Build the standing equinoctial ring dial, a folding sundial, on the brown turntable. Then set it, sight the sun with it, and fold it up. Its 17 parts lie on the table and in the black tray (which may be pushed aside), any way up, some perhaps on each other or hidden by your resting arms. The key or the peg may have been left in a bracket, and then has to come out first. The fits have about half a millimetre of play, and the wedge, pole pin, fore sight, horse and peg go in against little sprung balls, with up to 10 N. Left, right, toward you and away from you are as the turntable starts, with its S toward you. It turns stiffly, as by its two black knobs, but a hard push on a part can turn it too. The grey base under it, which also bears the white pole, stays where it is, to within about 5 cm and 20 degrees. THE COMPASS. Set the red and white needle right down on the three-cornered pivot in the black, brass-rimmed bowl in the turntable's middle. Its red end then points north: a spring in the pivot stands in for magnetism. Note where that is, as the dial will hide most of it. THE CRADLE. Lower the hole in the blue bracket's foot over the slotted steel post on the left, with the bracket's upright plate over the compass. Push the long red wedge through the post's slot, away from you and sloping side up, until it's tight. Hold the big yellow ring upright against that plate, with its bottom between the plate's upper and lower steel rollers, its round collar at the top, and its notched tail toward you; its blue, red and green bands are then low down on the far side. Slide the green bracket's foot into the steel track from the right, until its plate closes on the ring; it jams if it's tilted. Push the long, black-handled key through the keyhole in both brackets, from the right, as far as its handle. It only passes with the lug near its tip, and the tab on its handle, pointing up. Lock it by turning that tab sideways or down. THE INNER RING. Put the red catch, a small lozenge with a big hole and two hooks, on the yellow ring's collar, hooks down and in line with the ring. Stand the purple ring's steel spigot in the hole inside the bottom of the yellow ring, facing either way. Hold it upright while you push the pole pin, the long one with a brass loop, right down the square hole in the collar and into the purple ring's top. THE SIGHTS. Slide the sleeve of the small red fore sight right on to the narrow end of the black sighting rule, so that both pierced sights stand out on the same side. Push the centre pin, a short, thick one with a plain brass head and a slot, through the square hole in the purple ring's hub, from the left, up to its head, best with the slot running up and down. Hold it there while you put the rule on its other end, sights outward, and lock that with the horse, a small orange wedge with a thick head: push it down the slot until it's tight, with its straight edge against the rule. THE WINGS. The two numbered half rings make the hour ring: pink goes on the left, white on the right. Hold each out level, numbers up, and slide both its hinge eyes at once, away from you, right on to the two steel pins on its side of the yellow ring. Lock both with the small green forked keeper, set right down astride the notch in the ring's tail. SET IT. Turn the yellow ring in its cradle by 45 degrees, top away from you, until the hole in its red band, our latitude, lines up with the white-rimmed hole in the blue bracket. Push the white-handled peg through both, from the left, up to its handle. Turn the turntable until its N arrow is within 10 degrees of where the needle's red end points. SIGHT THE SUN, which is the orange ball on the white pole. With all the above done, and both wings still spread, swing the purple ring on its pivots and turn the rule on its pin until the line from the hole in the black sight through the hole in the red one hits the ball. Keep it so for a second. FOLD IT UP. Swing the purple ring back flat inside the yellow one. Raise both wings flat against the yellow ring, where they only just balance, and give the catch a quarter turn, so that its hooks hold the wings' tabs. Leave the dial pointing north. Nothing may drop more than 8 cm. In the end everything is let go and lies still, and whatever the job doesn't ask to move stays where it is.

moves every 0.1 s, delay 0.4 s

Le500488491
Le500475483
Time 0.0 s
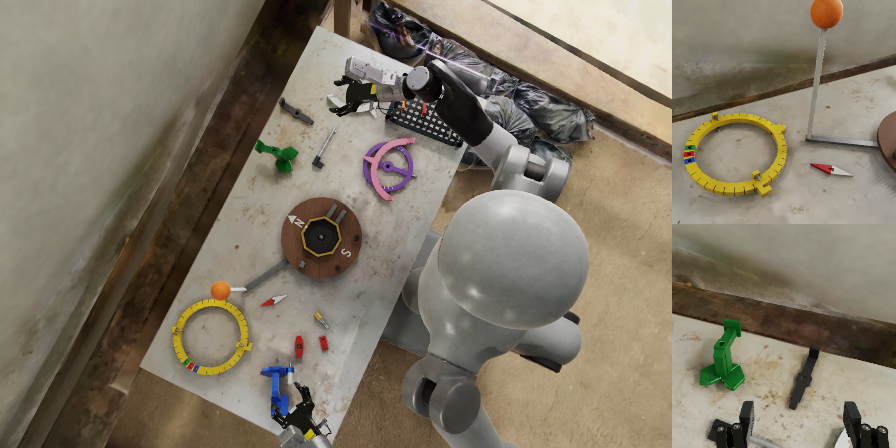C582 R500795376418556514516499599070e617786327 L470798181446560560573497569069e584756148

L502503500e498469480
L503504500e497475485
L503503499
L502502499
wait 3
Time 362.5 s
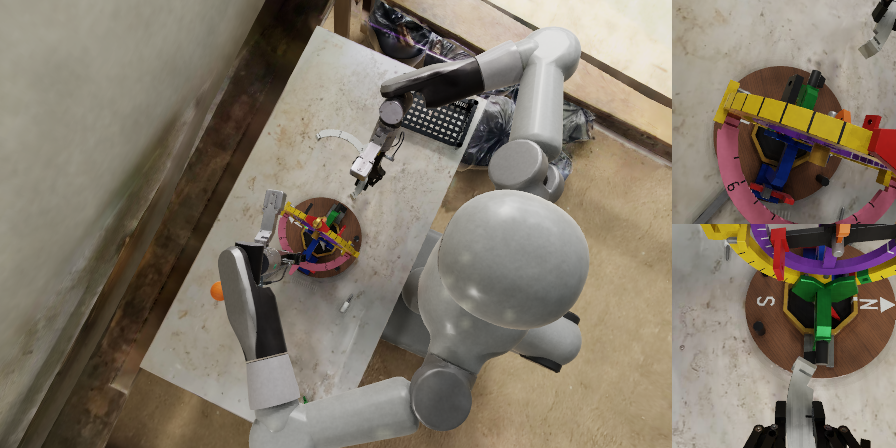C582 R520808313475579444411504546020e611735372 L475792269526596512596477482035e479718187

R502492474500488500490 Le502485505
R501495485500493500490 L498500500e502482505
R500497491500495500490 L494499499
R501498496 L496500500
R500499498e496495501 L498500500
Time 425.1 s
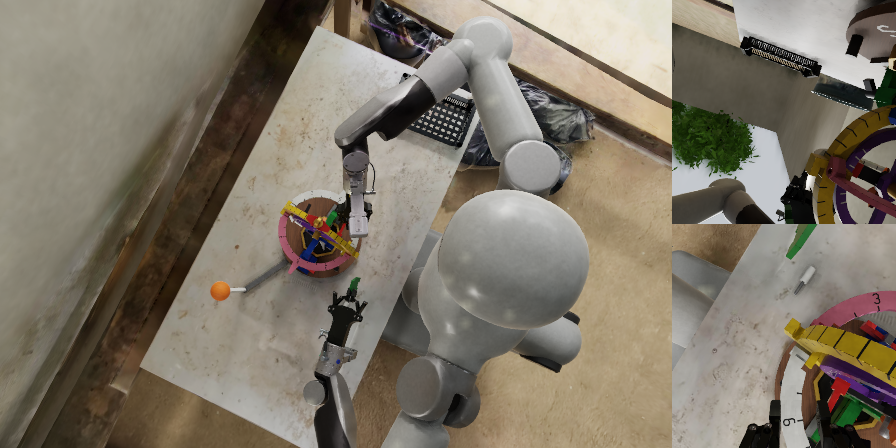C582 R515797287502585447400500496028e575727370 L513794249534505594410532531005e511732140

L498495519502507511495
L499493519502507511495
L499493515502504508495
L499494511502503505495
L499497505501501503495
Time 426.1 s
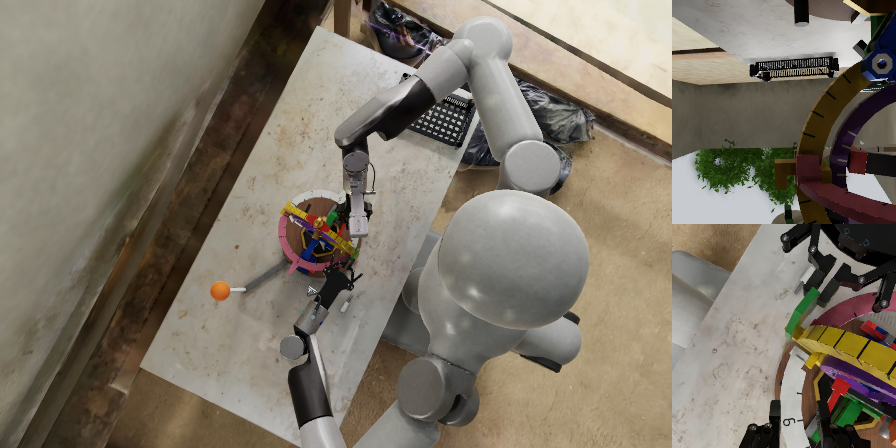C582 R515797287502585447400500496028e575727370 L513792267555512583417499556005e502744151

L498499501
L498499501
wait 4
L501506502499500501495
L502512503497500502495
L502511503497500501495
L503509501498499500495
L502505500
L502503500
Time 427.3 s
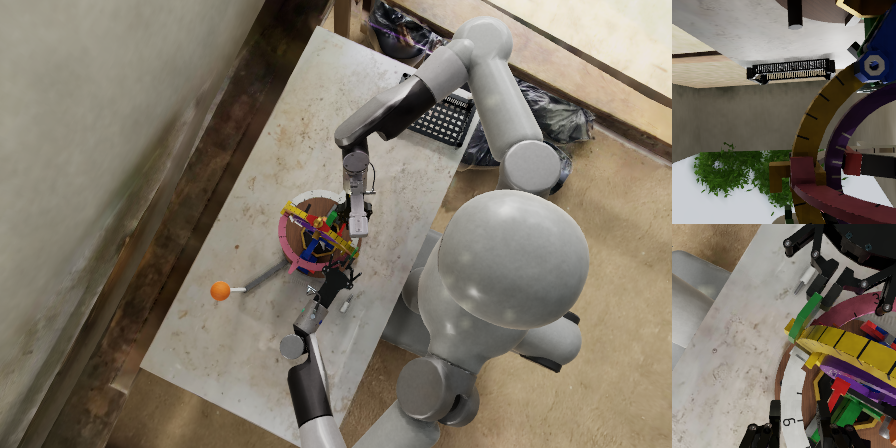C582 R515797287502585447400500496028e575727370 L512793268554514583417498555005e502744151

L502501499
L502501499
L502501499
L502501499
L502501499
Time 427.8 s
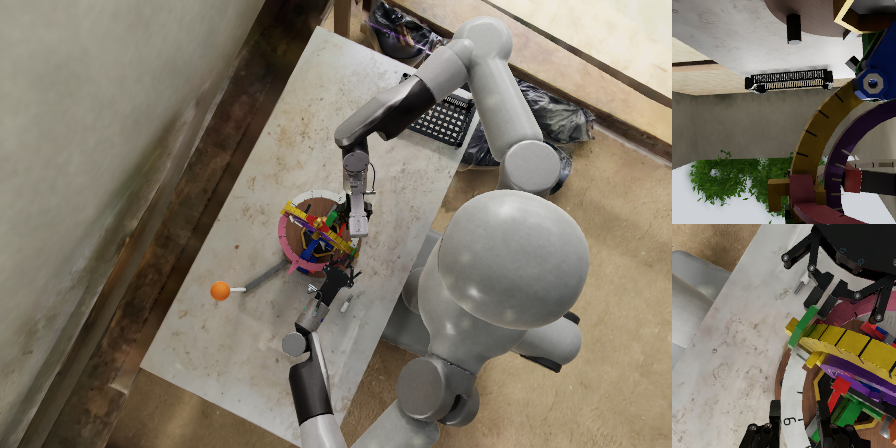C582 R515797287502585447400500496028e575727370 L512796269553516583416499554005e502745152

L502501499
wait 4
L500502500
L500503500
L499504500
L499505501
L500505501500501501495
L500504500
L499502500
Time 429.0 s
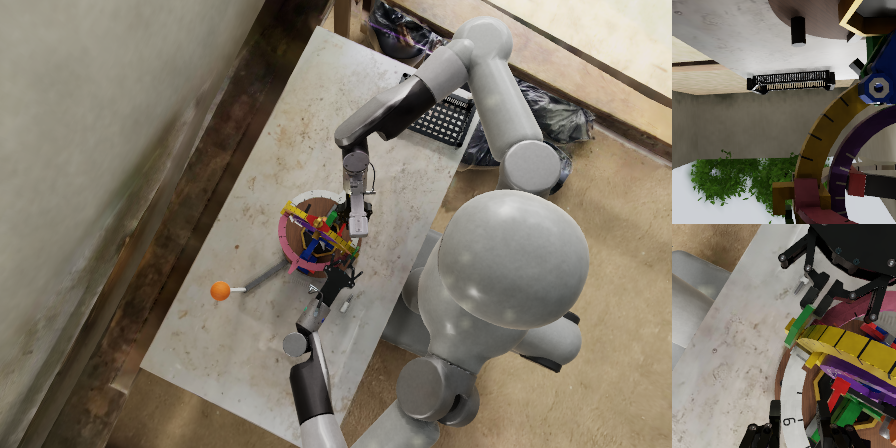C582 R515797287502585447400500496028e575727370 L513797268554516583416499554005e502745152

hold
hold
hold
L500503500
L500504500
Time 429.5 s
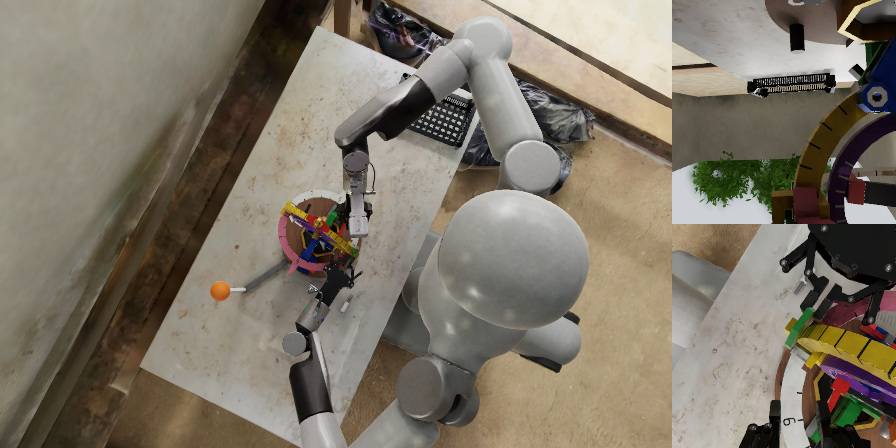C582 R515797287502585447400500496028e575727370 L513799268554517583416498555005e502746153

L500504500
L500504500
L500505500
L499506500
L499505500
L499505500
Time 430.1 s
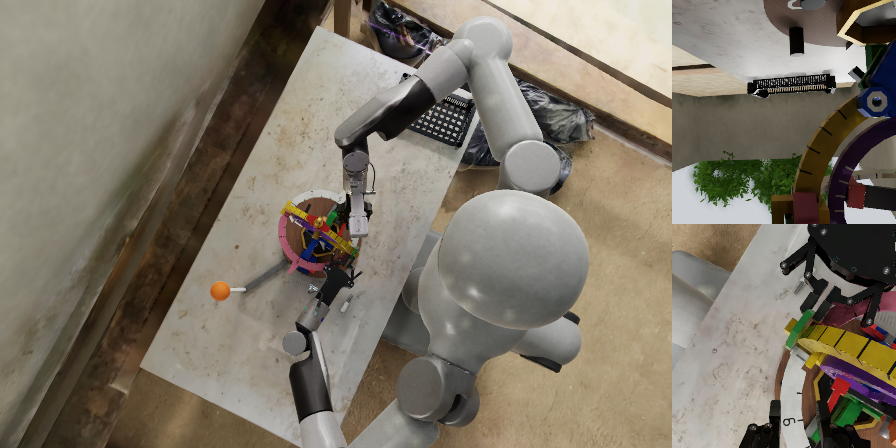C582 R515797287502585447400500496028e575727370 L513800269554516582417498555005e501746153

L499505500
L500503501
L500501500
hold
hold
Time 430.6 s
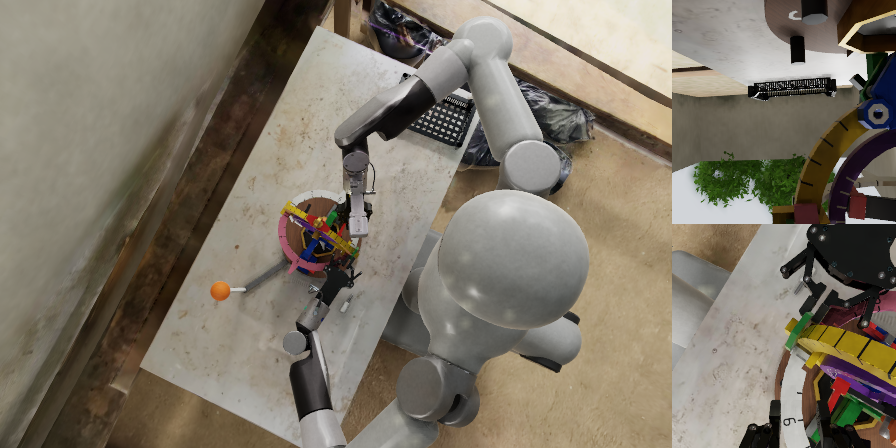C582 R515797287502585447400500496028e575727370 L513802268554516582417498555005e501747154

L499500500500500500514
L499500500500500500508
L499500500500500500505
hold
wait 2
L495498494
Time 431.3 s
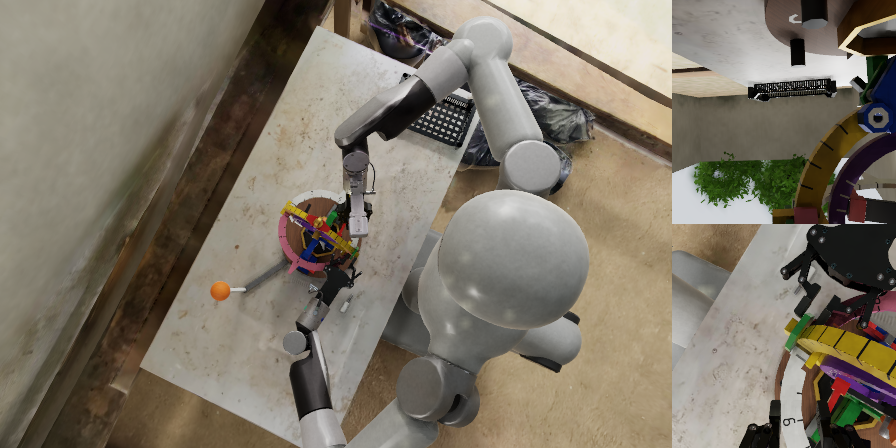C582 R515797287502585447400500496028e575727370 L513803268554517582417498555013e501747154

L491497486
L485497480498498499500
L483496478497497497500
L486496479494493490512
L489496481490489485512
L496497481489488482508
L499497482489487481500
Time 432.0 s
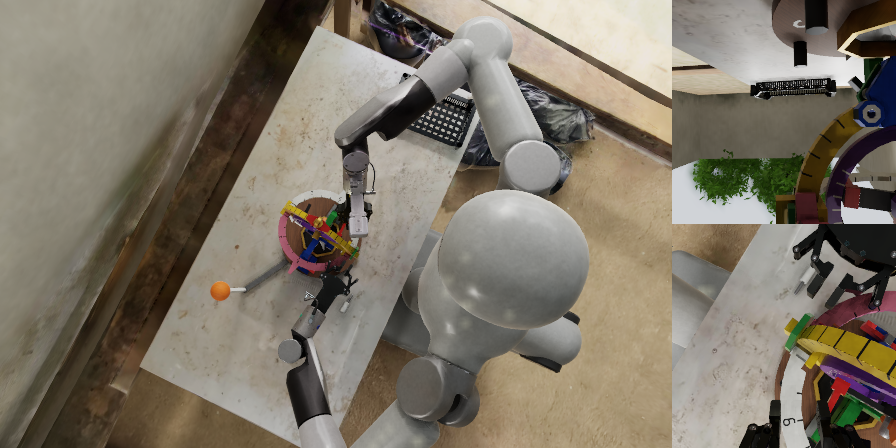C582 R515797287502585447400500496028e575727370 L509801263554516583416501555013e503745151

L502499483489486479500
L503499483488485478500
L505500484488485477500
L505500485488485477500
L505501486488486477500
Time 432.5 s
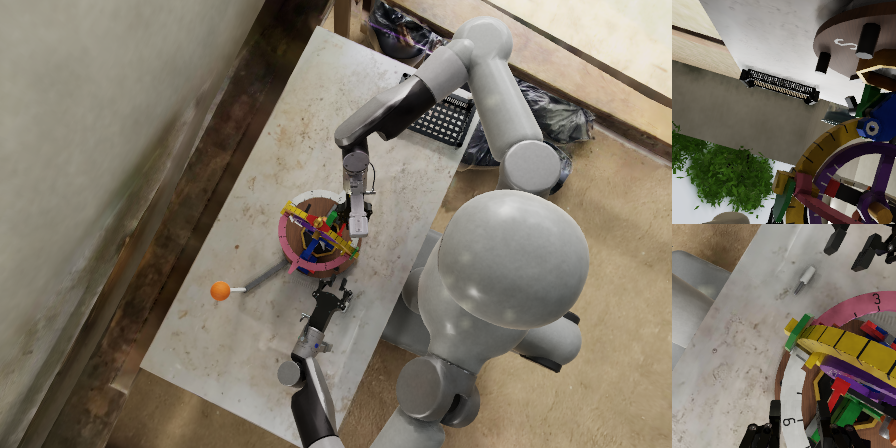C582 R515797287502585447400500496028e575727370 L505799254540516590412535533024e508736143

L505501486489486477500
L506503487489486476500
L506504488488486476500
L505505489488487476500
L505506488489487476500
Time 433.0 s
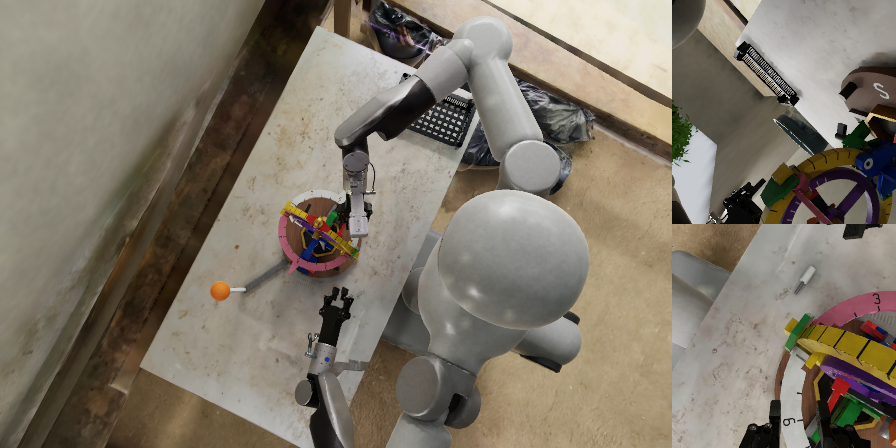C582 R515797287502585447400500496028e575727370 L505798247522523595432573499024e515726137

L505508489489487476500
L505509489489488476500
L504511489489489476500
L503512489488489476500
L502514490488489476500
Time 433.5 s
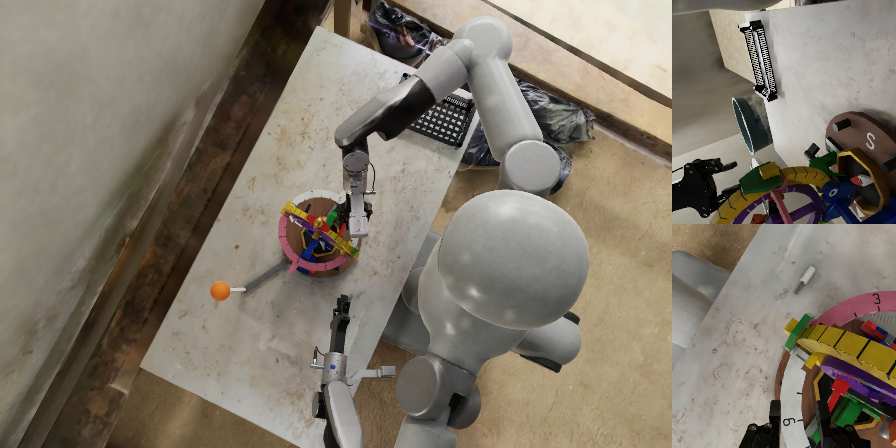C582 R515797287502585447400500496028e575727370 L506801241510535593475591468024e519717134

L501516491488489476500e496498502
L498521490488489476500e493503503
L500526489487490476500
L498531488487491476500
L495534488487492476500
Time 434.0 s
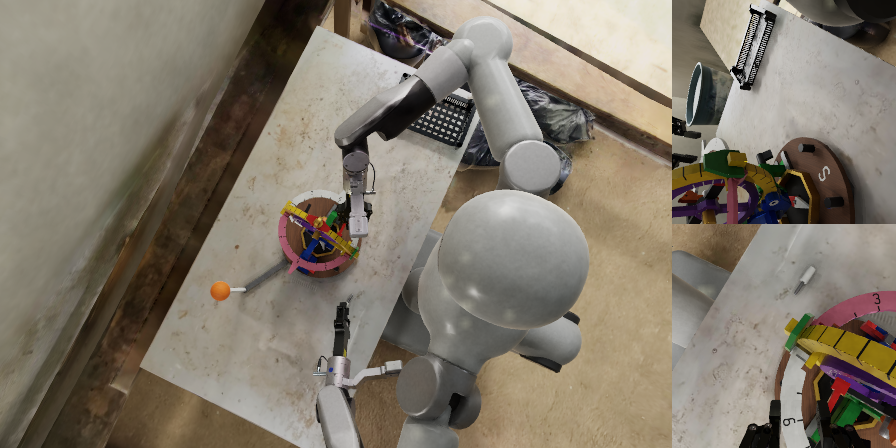C582 R515797287502585447400500496028e575727370 L507808235510550586526582449024e521715133

L490543487485492477500
L487549486485493478500
L488546486487494481500
L489542486488493484500
L492528489491494488500
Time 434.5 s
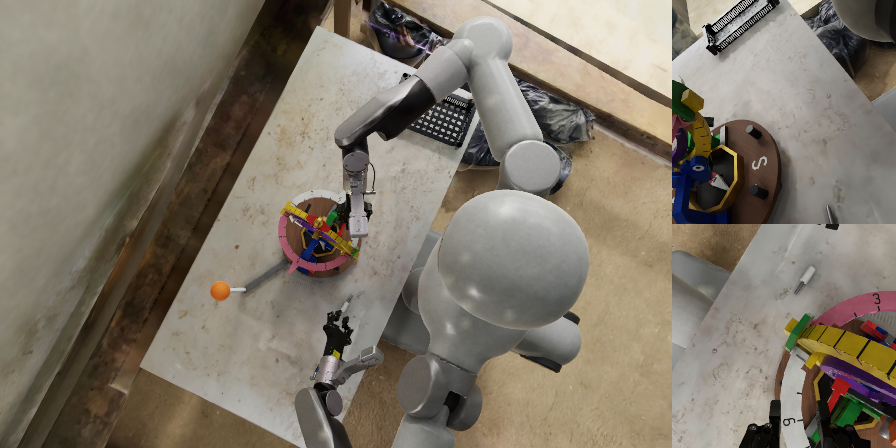C582 R515797287502585447400500496028e575727370 L506824228522564573567545441024e517722135

L497516492494496491500e500517505
L498508495496498495500e503510502
L500505497498498497500
L500502498
hold
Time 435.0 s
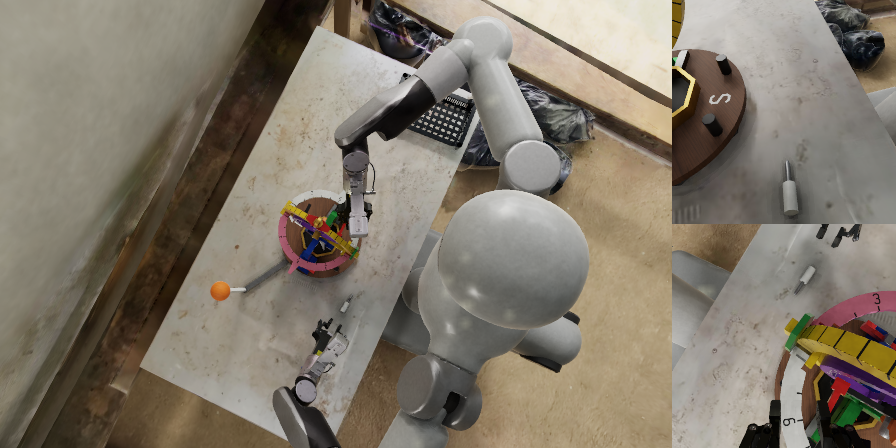C582 R515797287502585447400500496028e575727370 L501844221535570562583509444024e512738141

hold
hold
L504499507
L507499515
L513504522499500498500
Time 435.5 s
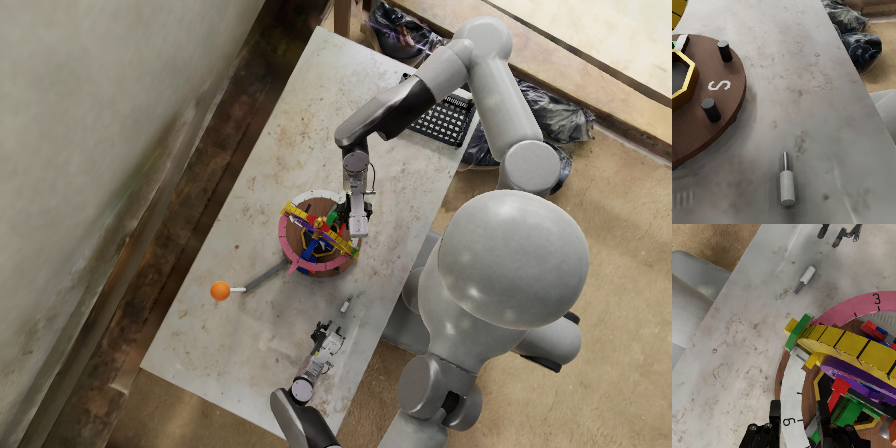C582 R515797287502585447400500496028e575727370 L500846220536571561584504446024e512741141

L516511524498499496500
L514512520499500497500
L511511514
L507511509
L507511509
L505509506
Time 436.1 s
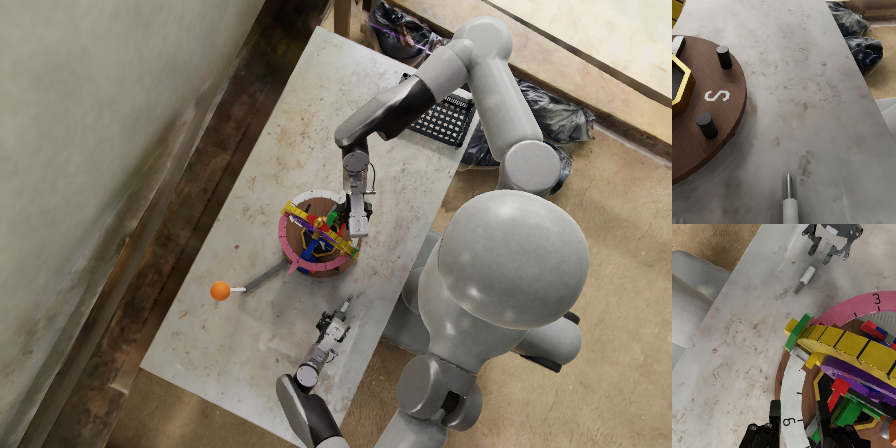C582 R515797287502585447400500496028e575727370 L505849228537571560585500447024e512745144

L504506504
L502503501500500499475
L502502500500500499475
L502501499500500500486
L501501499500500500487
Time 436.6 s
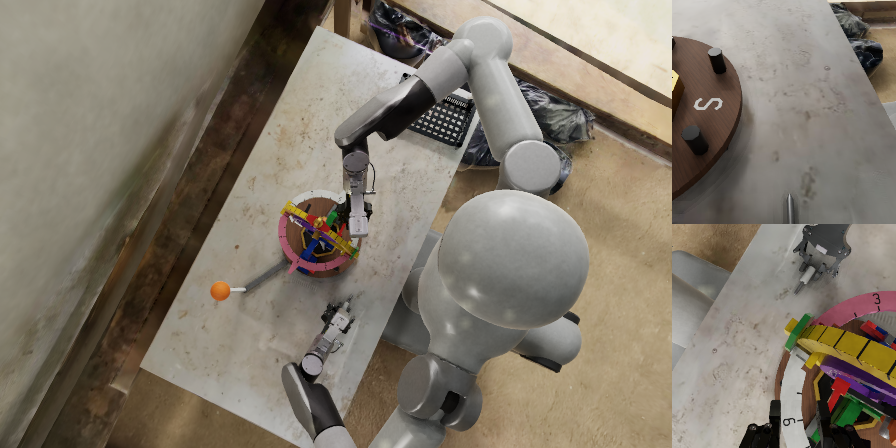C582 R515797287502585447400500496028e575727370 L508853233538571560585499447024e511750146

L501501499499500500487
L501501499
L501501499
L501501498
L501501498
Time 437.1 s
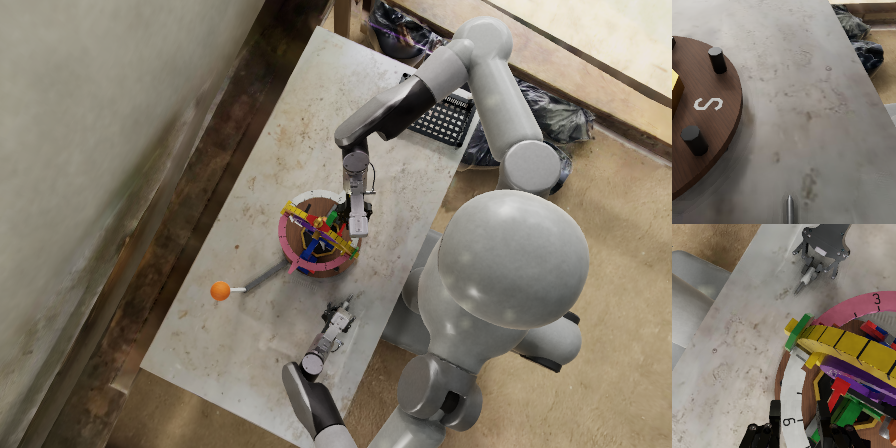C582 R515797287502585447400500496028e575727371 L508854233538570560585499447013e511750147

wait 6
R497494503497503501492 L501493499
R494488506493505502492 L501485499
R490483510486511504494 L499476502
R488480512481515506500 L497471504
R490481514479518506500 L490472509504500502490
R491482513478518505500 L483475514506500504490
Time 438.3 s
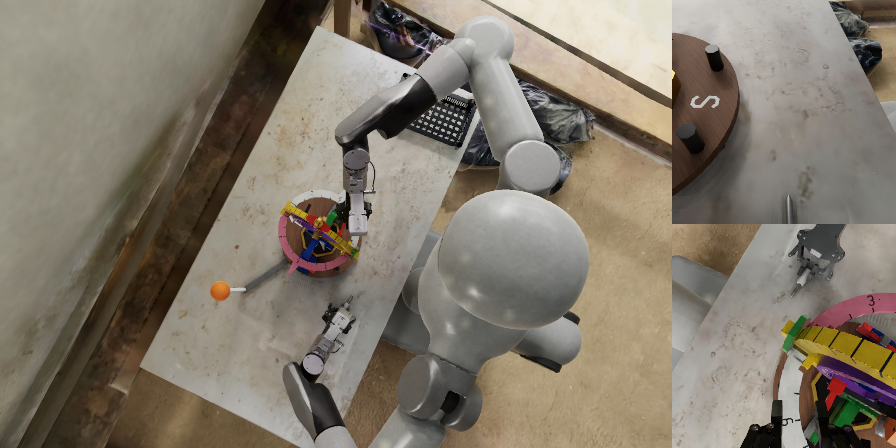C582 R514795287500583444400499498023e577727371 L509853232538571559585498447013e512749146

R492484513477518505500 L471474524509500507490
R491484514477519506500 L462471532512500509490
R493484515480517505500 L461471539514501511490
R493484515482515504500 L464473542515502511490
R493486512487511503500 L474479541514503509490e498522513
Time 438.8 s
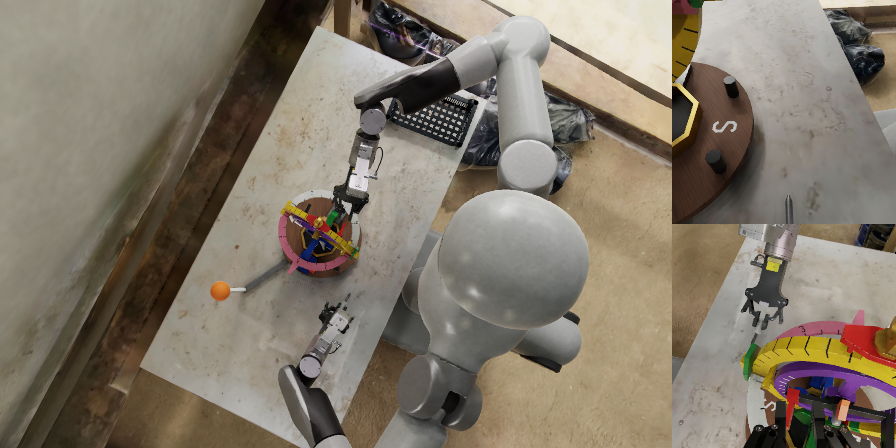C582 R507783291473555421404492527020e596730374 L505841235536570562585503447013e511744143

R495490510491508502500 L481485540512503508490e499525515
R496492506494505501500 L492492531509503505490
R498496504497503500500 L496495524507502504490
R499497502 L496495516505501502490
L497495511503501501490
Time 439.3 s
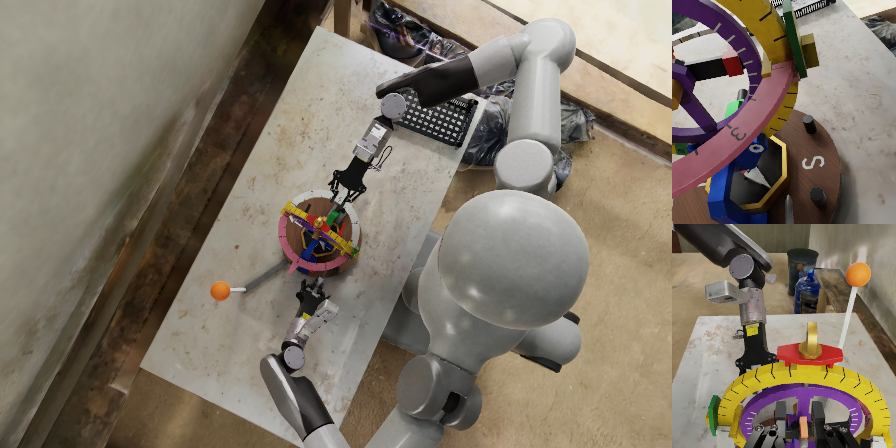C582 R502774298448525418415496553020e608730373 L489830253527560575580530447013e509749148

L497496506
L498496504
L498496503
L498496503
L499498502
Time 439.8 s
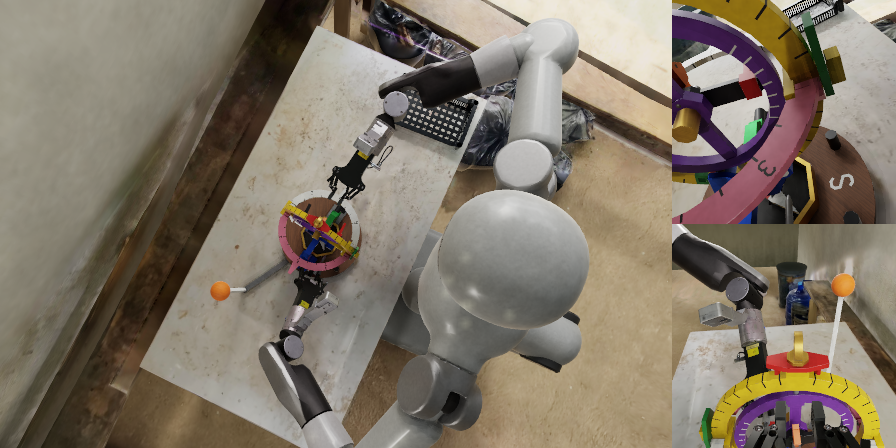C582 R501772299445521419417498556020e609730373 L488829261527556578576537447013e508754152

L499498502
L499498502
L499498501
L499498501
L499498501
L499498501
L500498501
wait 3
R495495496497500503511
R489489492494499505511
R484489481490499507507
R482490472487499508500
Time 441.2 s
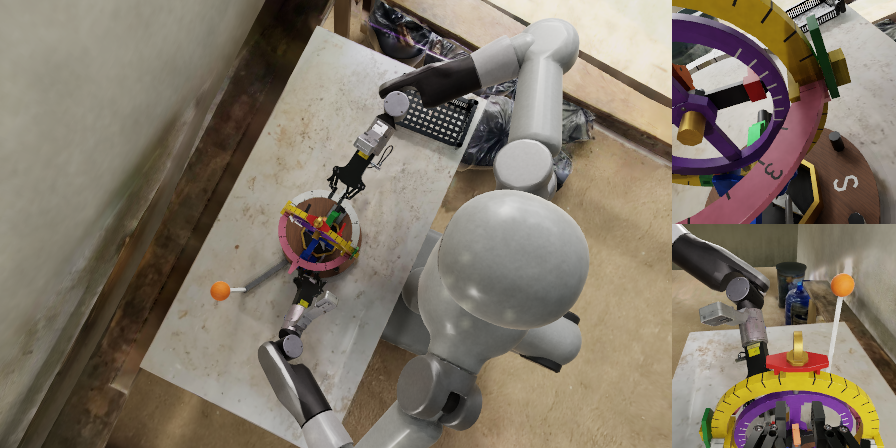C582 R501772299445521420417498556020e609731373 L487828262527556579576538447013e508754152

R487497472489498504500
R491501478494499502500
R492502484
R493502485
R494502490
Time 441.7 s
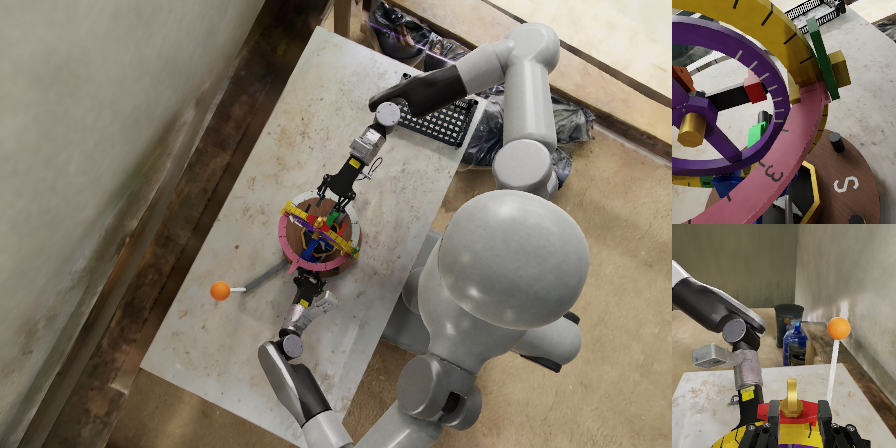C582 R495766291444502417417497556030e601736373 L487828262527555579576538447013e508754152

R496501493
R497501497500499500471
R499501498500499500471
R499501499500500500483
R499500499500500500493
